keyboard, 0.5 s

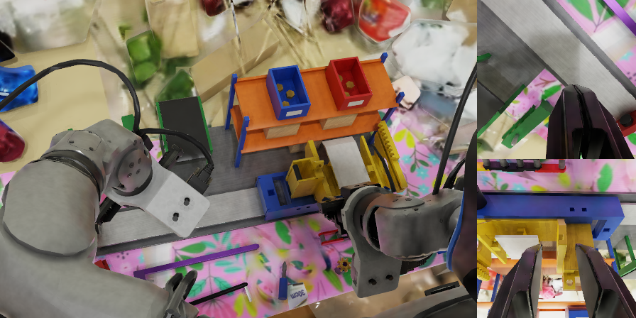R 186 620 257, -11 87 48, -97 1 -24, 26. L -44 650 259, 19 98 7, -54 17 -82, 0. Camera 715, 9 89 45, 100 -10 0

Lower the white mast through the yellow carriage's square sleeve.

R> a1 r2 w2 L> a15 r2 w1 i1 q18 l7
